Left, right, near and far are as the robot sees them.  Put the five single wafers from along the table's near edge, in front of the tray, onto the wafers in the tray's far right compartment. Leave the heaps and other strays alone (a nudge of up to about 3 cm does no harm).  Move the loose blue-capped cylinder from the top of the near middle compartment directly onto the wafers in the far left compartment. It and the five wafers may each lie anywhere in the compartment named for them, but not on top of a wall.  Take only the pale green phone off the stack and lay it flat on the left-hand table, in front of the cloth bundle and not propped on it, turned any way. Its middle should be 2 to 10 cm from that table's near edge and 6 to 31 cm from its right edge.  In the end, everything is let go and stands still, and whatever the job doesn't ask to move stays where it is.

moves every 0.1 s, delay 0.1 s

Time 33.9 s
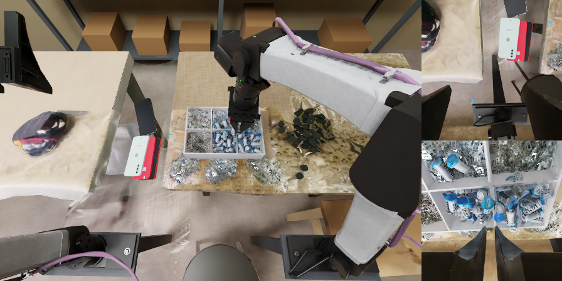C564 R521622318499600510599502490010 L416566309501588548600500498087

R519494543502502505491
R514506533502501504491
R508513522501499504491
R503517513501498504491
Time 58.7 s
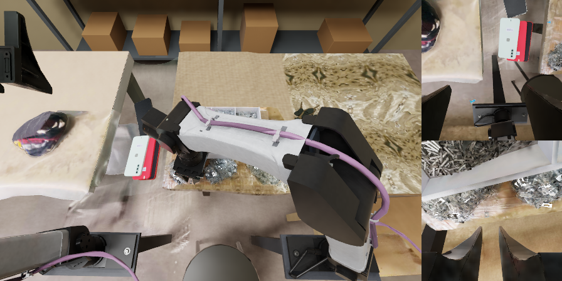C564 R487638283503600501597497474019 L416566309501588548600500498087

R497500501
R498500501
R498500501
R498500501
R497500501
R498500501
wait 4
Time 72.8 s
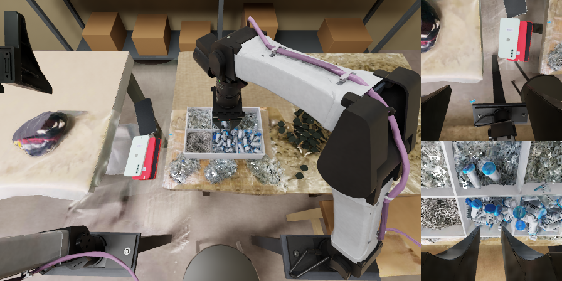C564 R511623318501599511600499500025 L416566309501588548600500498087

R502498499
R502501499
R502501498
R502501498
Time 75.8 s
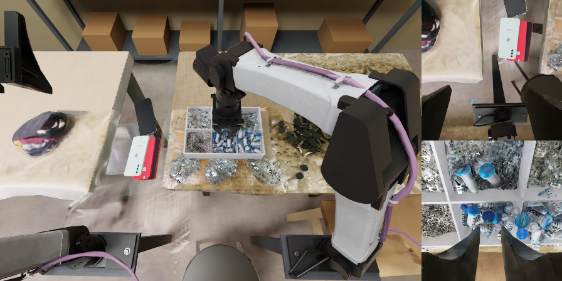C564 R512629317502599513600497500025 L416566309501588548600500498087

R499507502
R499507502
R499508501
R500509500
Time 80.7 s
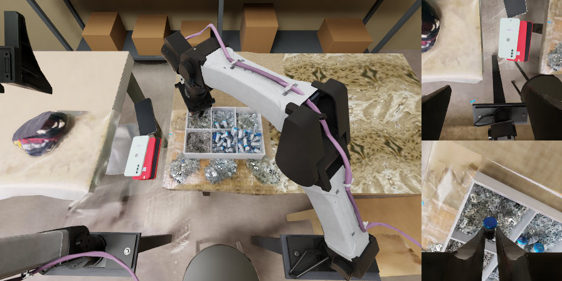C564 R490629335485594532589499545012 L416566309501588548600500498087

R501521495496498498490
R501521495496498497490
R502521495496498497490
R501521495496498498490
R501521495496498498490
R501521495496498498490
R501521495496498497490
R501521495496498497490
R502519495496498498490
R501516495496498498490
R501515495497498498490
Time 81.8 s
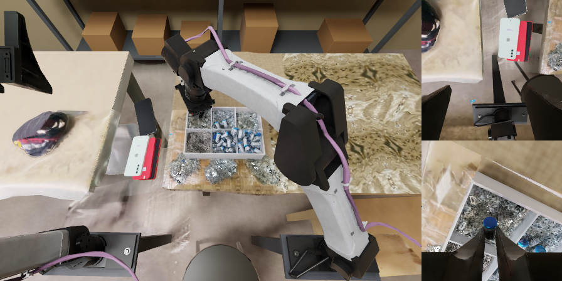C564 R490631335485594531589499545012 L416566309501588548600500498087

R501514496497498498490
R501514496497498498490
R501514496497498498490
R501514496497498498490
R501514496497498498490
R501514496497498498490
R501513496497498499490
R500509496
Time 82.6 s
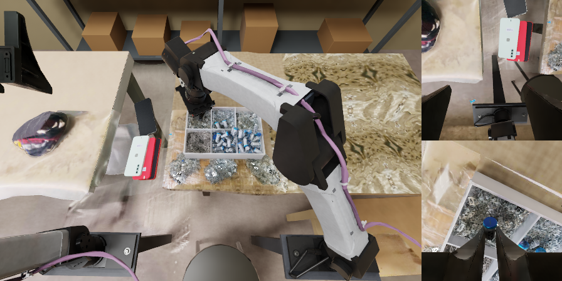C564 R490632334486595530589498545012 L416566309501588548600500498087

R499504497
R499502499
R499502499
R499502499499499501517 L504513501498501499495
R499501499499499501517 L507526502495501497495
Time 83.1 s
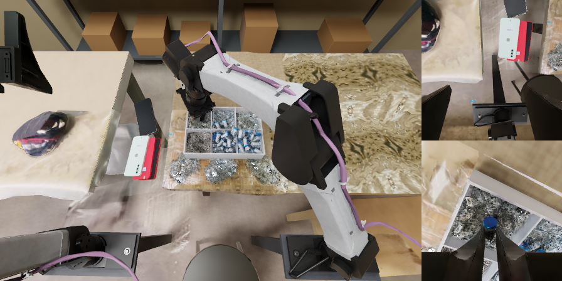C564 R491634334487595529589498546012 L416566309501588548600500498087

R499501499499500501513 L510538501492502495500
L514541501492503494500
L517542501493503494500
L515527500495502495500
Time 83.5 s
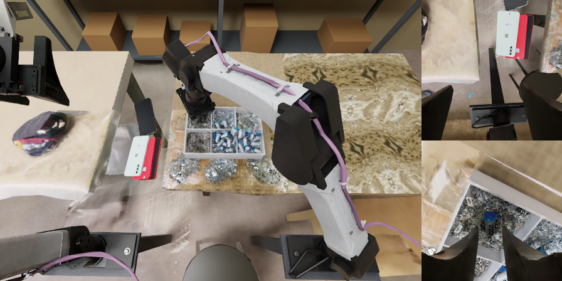C564 R490634334487595529589498546028 L417579310505591541600497496083

R499494499500501501500 L515527499495502495500
R499486500500502501500 L515531502495502494500
R499479500501504501500 L517541500492502493500
R496478503503503502500 L514530499494501494500
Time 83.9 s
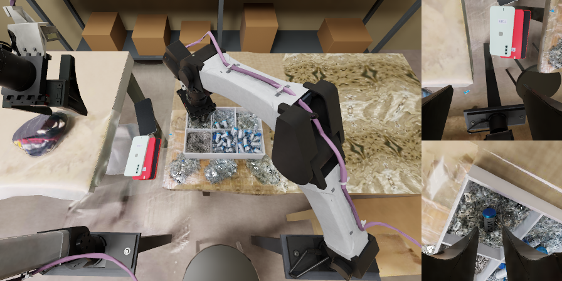C564 R491633333489596527589498546028 L421589310509593536600492494083

R499470504504505503540 L515532500493502494500
R505462501504507503540 L516536502493502494500
R508450502506509504540 L518545502490503493500
R509452506508508503520 L514535499491502494500
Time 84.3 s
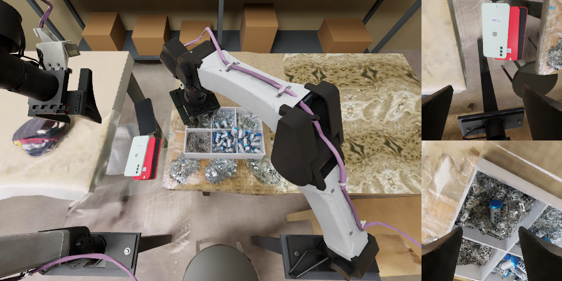C564 R490631331488596525589499545071 L424599311514594530599488493083

R518447506509509504512 L514534499492501494500
R524446506510510505500 L515536501494502494500
R533445503509511504500 L517544500491502494500
R527454506509510504500 L514535497491502495500
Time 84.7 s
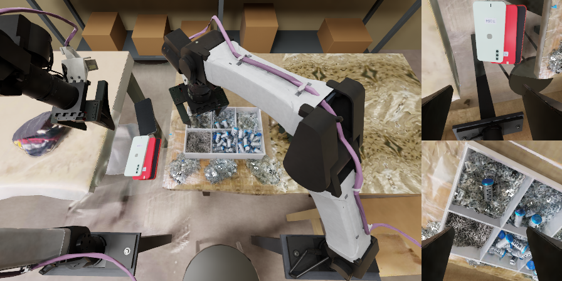C564 R494624328490596526591498542086 L426609312518595525598484492083

R528458505508510503500 L513534497492501494500
R531461501507510502500 L513536499493502494500
R536459498507511502500 L515544498490502493500
R530462501507510503500 L513535495491502494500
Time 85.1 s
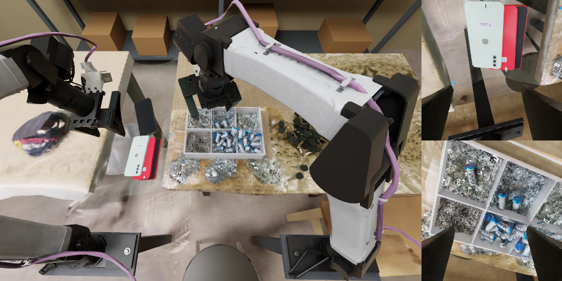C564 R502615327490595531594498535086 L429622313523596517597478492083

R529461501508510503500 L511533495492502494500
R528464500507509502500 L510530497493502494500
R529467499506509501500 L509533496493502494500
R527467500506509501500 L508531494492503495500
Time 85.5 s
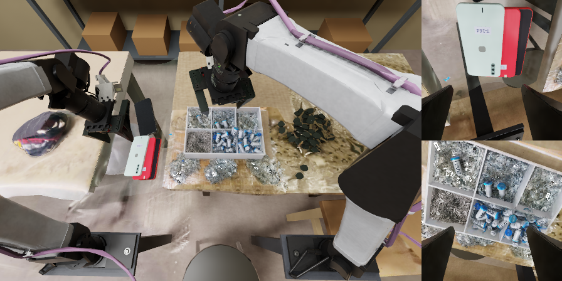C564 R508609326490594534595499530086 L430631314527596511596474493083

R525470500506508501500 L507525494494503495500
R519475501505507502500 L506516496496503496500
R518477501505506501500 L505513497497502497500
R518478500505506501500 L504513497497502497500
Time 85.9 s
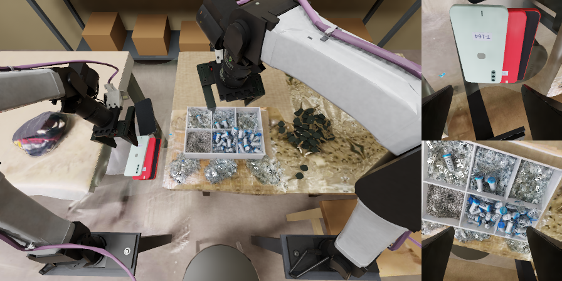C564 R513604326491593536596499527086 L432639313530595504595470494083

R518478500505506501500 L504515497497502497500
R518477500505506501500 L504515496497502497500
R518477501505506501500 L504513497497502497500
R518478500505506501500 L503514496497502497500
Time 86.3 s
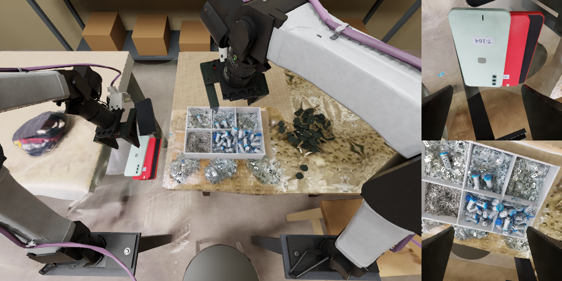C564 R514603325492593536597499525086 L432641313531595502595469494083

R517479501505506501500 L503513496497502497500
R515480501505506501500 L503509497498502497500
R514481501505506501500 L503506497499502498500
R513482501504505501500 L503505498
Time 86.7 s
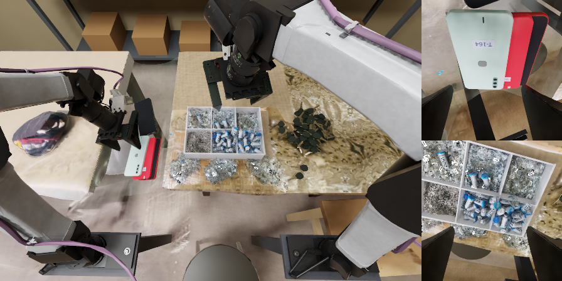C564 R516601325492593537597499524086 L432644312532595500595468493083

R513482501504505501500 L502505498
R512482502505505501500 L502505497
R511482503505505502500 L502505497
R511482502505505502500 L502505497
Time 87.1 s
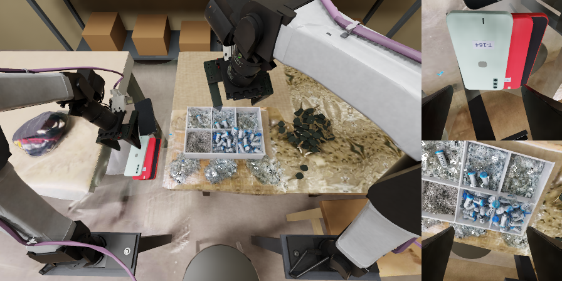C564 R516601324493593536597498524086 L432644313532595500594468493083

R511482502505505501500 L502505497
R511482503505504501500 L502505497
R511482503505504502500 L502504496
R511482503505504502500 L502503496
R511482503505504501500 L502502498
R510482502505504502500
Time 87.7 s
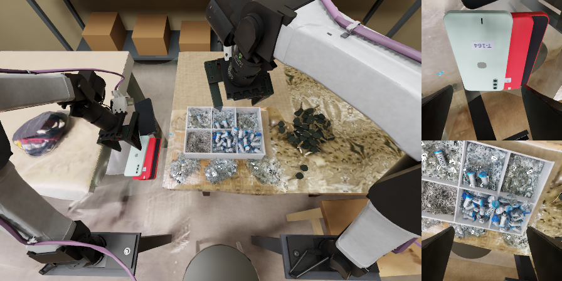C564 R517601324493593536597498523086 L433645312533594499594467492083

R510481502505504502500
R510482502505504501500
R510481503505504502500
R510481503505504502500
R510481503505504502500
R510481503505504502500
R510481503505504502500
R508484502505504501500
R505490501503503500500
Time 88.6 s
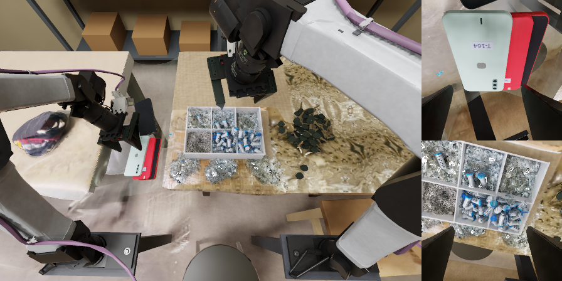C564 R518598325492592539598499522086 L433645312534594499594467492083

R502498500
R501501500
hold
hold
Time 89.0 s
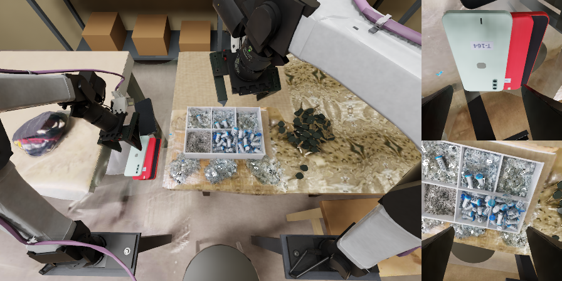C564 R519596325492591541598499520086 L433645312534594499594467492083

hold
hold
hold
hold
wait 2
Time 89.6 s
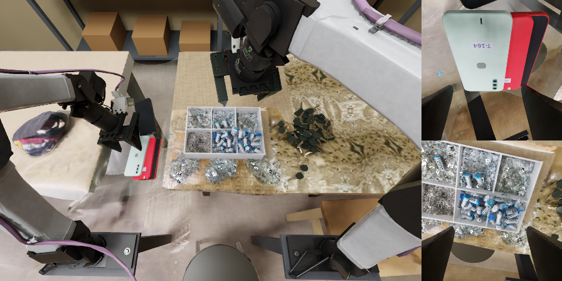C564 R519596325493591541598499519086 L433645312534594499594466492083

L500508499
L501516499500500499500
L501514497
L502513496
L502511499
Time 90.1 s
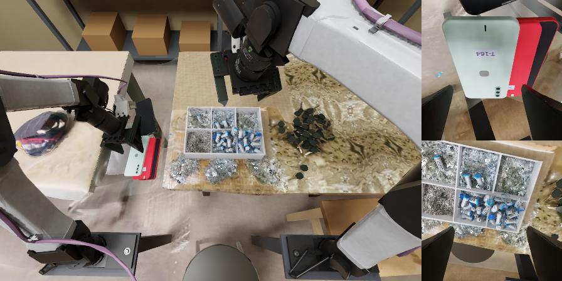C564 R519596325493591541598499519086 L433650312534594499594466492083

L502512500
R499502501 L502508498
R499502500 L502506498
R499502500 L503505500
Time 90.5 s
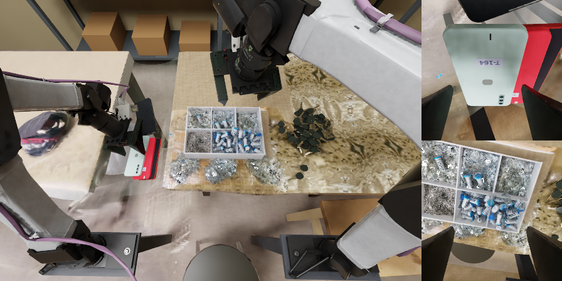C564 R519596325493591541598499519086 L433653311534594499594466492083

R500502500 L503506500
R499502500 L504507499
R499502500 L505507499
R499502500 L506506499
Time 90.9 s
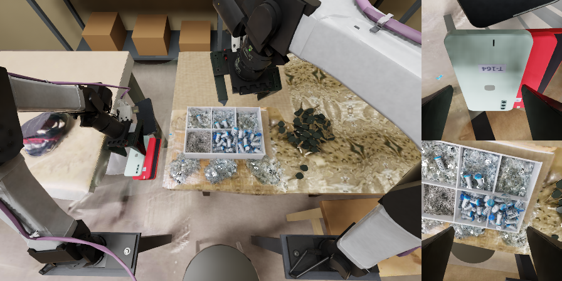C564 R519596325493591541598499519086 L433656312534594500594466492083

R500502500 L505503499
R500502500 L505503499
R499502500 L504503499
R499502500 L504503499
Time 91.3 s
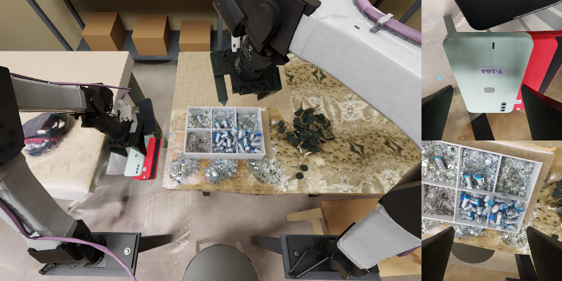C564 R519596325493591541598499519086 L434656312534594500594466492083

R500502500 L504503499
R500503500 L504503499
R500503500 L504503499
R500503500 L504503499
R500503500 L504503499
R500503500 L504503499
R500503500 L504503499
R500503500 L504503499
R500503500 L504503499
R500503500 L504503499
R500503500 L504503499
R500503500 L504503499
R500502500 L504503499
L504503499
L504503499
L504503499
L504503499
L504503499
L504504499
L505504499
L505504499
L505504499
L504504498
L504504498
L504504498
L504504499
L504504499
L504504498
L504504498
L504505498
L504505498
L505505498
L505506498
L505506498
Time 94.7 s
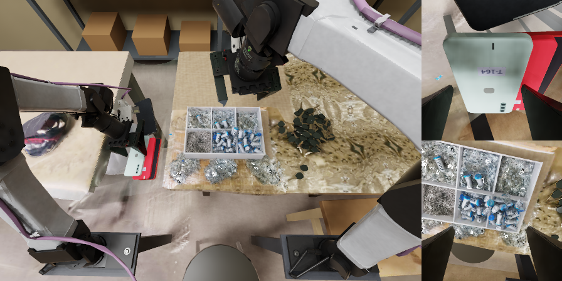C564 R519596325493591541598499519086 L434656312534594500594466493082

L504505498
L504505498
L505505498
L504505498
L504506498
L504505498
L504505498
L504505498499500499495
L504505498499500499495
L504504498498500499494
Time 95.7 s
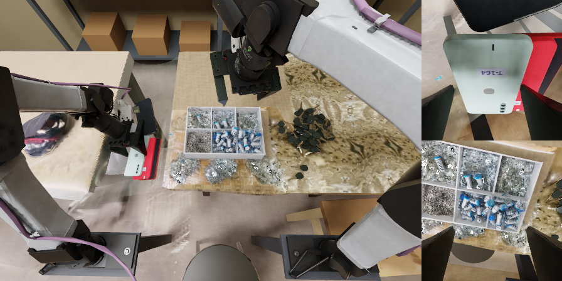C564 R519596325493591541598499519086 L434656312534594500594466493080

L504503497
L504503498498500499460
L503503498499500500460
L503502498499501500460
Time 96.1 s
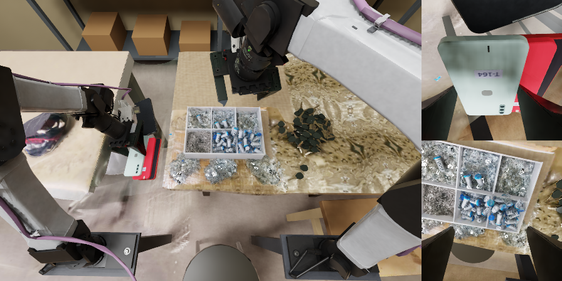C564 R519596325493591541598499519086 L434657312535594500594465493071

L503502498499501500460
L503502498499500500460
L503502498
L503502498
L503502498
L503502498
L503502498
L503502498
L503502498
L502502498
L502500500
L502498501
L502497502
L502496502
L502494503
L502493504
L502492504
L502491504
L501490504
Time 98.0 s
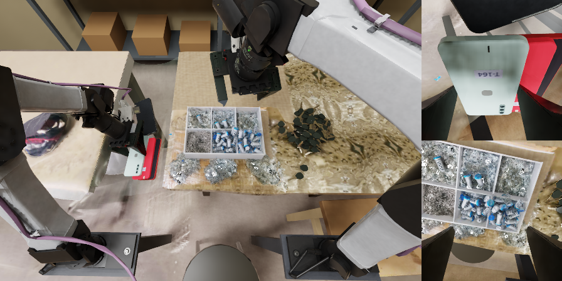C564 R519596325493591541598499519086 L434657312535594500593465493071

L501489505
L501488505
L501487506
L500486507
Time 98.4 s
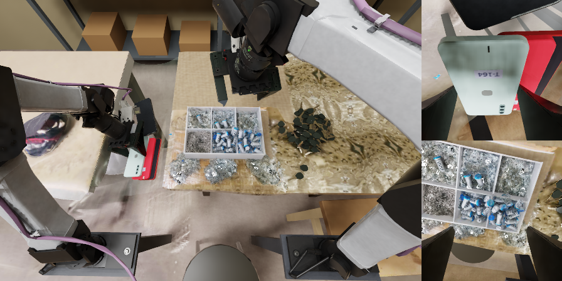C564 R519596325493591541598499519086 L435656311535594499593465493071

L500484508
L500481509502501500490
L500477510503501501490
L499460513506508502490
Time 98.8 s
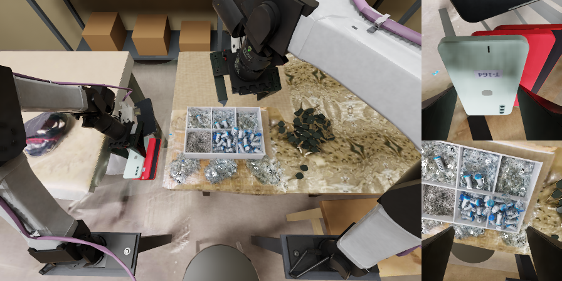C564 R519596325493591541598499519086 L435655309535593495593465494071

L498444515509514504490
L491434518514521506490
L485433521518524506490
L471446514517525507490
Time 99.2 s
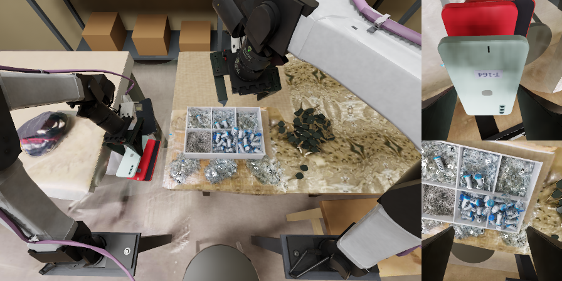C564 R519596325493591541598499519086 L436643308532594489592466482071

L461459506515526507490
L464470504512521506490
L457476503512519506490
L453479501512519507490
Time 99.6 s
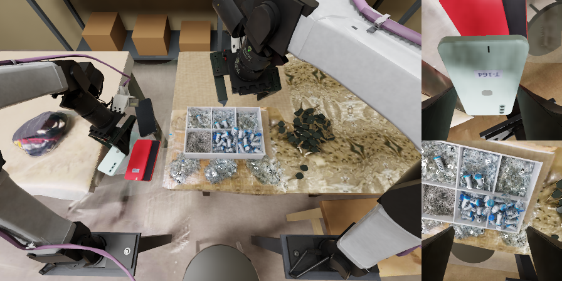C564 R519596325493591541598499519086 L429635307527596490587471459071

L449480497511519507490
L448483491509520507490
L448486487508521507490
L449486487507521507490
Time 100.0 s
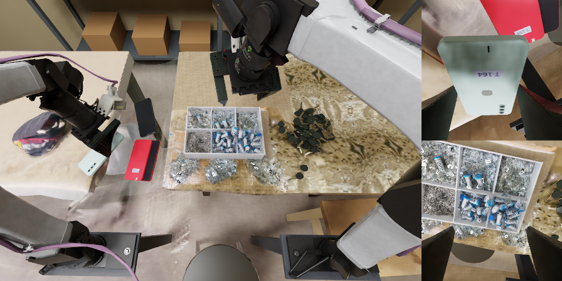C564 R519596325493591541598499519086 L417634306522597493581477445071

L449485487508521508490
L448485487508521508490
L449485487508521508490
L448486489508521508490
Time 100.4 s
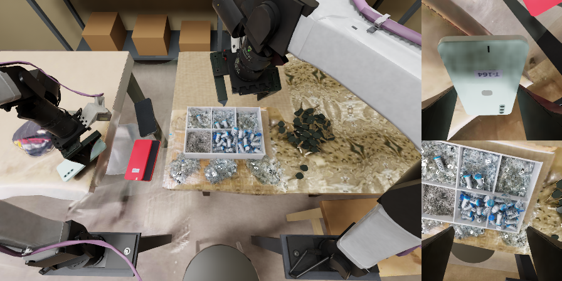C564 R519596325493591541598499519086 L402634300517598493569483430071

L448487488507521508490
L448487489507521508490
L460487492506517508490
L465490494506517508490
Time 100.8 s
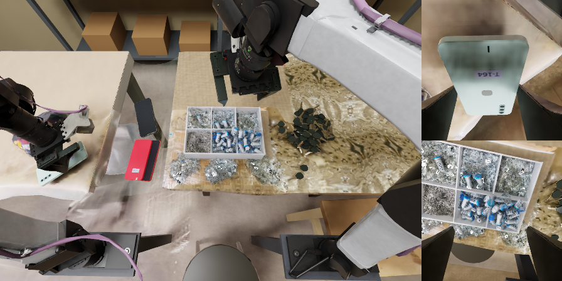C564 R519596325493591541598499519086 L389634295514599495557488419071

L469493494506516508490
L469494493506515508490
L472493493505514508490
L477489496505511507490
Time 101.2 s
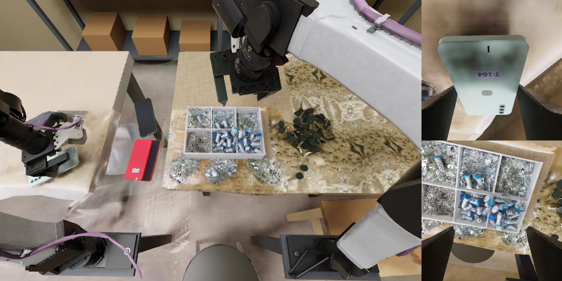C564 R519596325493591541598499519086 L382637293510599497545493411071

L481490497504509506490
L484492498504508506490
L486493498504507507490
L487494498504506507490
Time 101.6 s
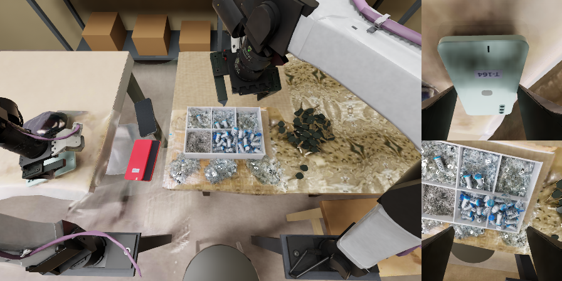C564 R519596325493591541598499519086 L380639293508600498536495407072

L487493498504505506490
L488495498503505505490
L490494498503504504490
L491492498503503503490
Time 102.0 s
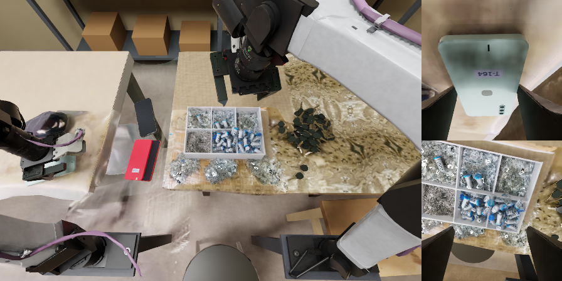C564 R519596325493591541598499519086 L378641293505600500531498405072

L492491498503502502490
L493491499503501502490
L493491499503500502490
L493491499503500502490
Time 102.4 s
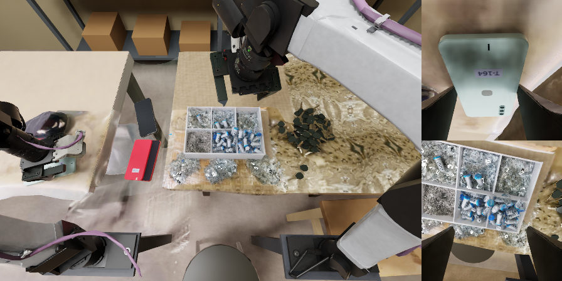C564 R519596325493591541598499519086 L378641292504600500529498404072

L493491499503500502490
L493491499503500502490
L493490499503500502490
L494490499502500502490
L494491500502500502490
L495491500502499502490
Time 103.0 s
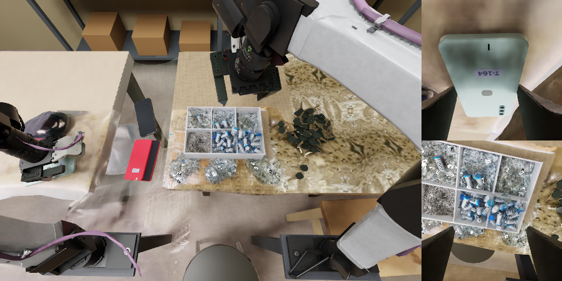C564 R519596325493591541598499519086 L377641292504600500529499404072

L495491500502499502490
L495491500502499502490
L495491500502499502490
L495491500502499502490
L495491500
L496493501
L497496501
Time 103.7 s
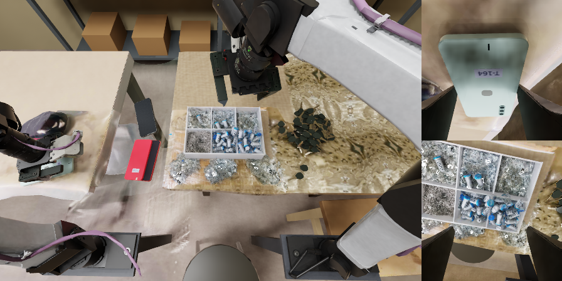C564 R519596325493591541598499519086 L377640292503600502530501405072

L498497501
L498497501
L498497501
L498497501
L498497501
L498497501
L498498501
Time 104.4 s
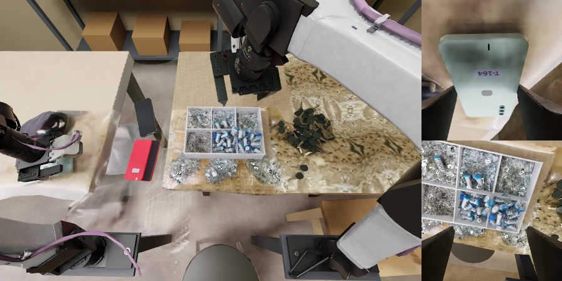C564 R519596325493591541598499519086 L376639292502600502530501405072

L498499501
L498502501
L498505501
L498506500
L499509499
L500512498
L502514497
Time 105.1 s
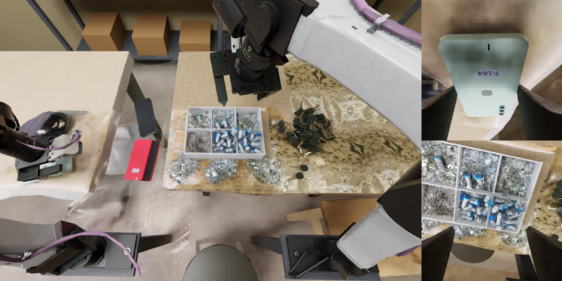C564 R519596325493591541598499519086 L376639293501600503530503405072

L503515495
L503516495
L504517494497500498490
L504518494497500498490
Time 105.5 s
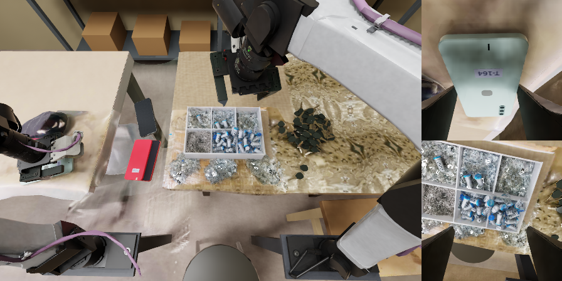C564 R519596325493591541598499519086 L376641293501600504530504405072

L504519493497500498490
L500500500500500500490
hold
hold
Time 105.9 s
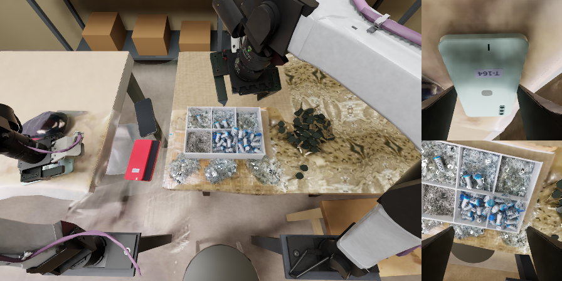C564 R519596325493591541598499519086 L376641293500600505530505405072

hold
L500501501500500500517
L499501501500500500517
L500501500500500500515
hold
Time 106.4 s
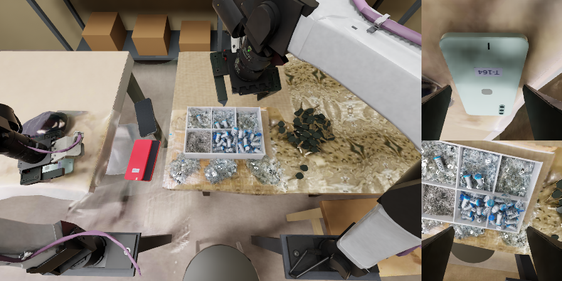C564 R519596325493591541598499519086 L376641293500600505530505405086

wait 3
L500492500
L500482500
L499465503501500498500
L496453507503500497500
